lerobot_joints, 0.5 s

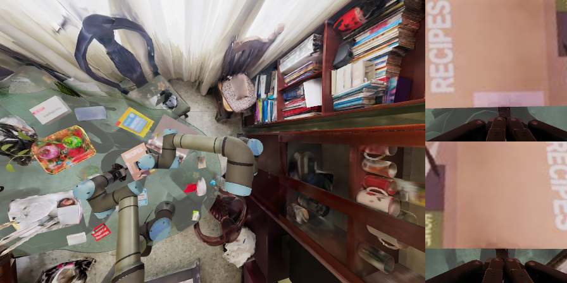R joints 144 -53 87 -133 -85 152, 384 213 28, 4 16 -99, 96 -27 -1, 0. L joints 84 -82 130 -138 -100 -88, 429 392 30, -4 -16 -99, -97 26 0, 0. Camera 367 -52 996, -17 -16 -97, -59 -77 23
{"right_j1.pos": 144.3, "right_j2.pos": -52.7, "right_j3.pos": 87.3, "right_j4.pos": -132.6, "right_j5.pos": -85.3, "right_j6.pos": 152.4, "right_grip.pos": 0, "left_j1.pos": 84.3, "left_j2.pos": -82.0, "left_j3.pos": 129.9, "left_j4.pos": -138.4, "left_j5.pos": -99.9, "left_j6.pos": -88.1, "left_grip.pos": 0}

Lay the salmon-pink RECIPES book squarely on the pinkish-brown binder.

{"right_j1.pos": 144.4, "right_j2.pos": -54.7, "right_j3.pos": 86.3, "right_j4.pos": -130.3, "right_j5.pos": -85.1, "right_j6.pos": 152.3, "right_grip.pos": 0, "left_j1.pos": 84.1, "left_j2.pos": -85.1, "left_j3.pos": 128.5, "left_j4.pos": -134.0, "left_j5.pos": -100.3, "left_j6.pos": -88.2, "left_grip.pos": 0}
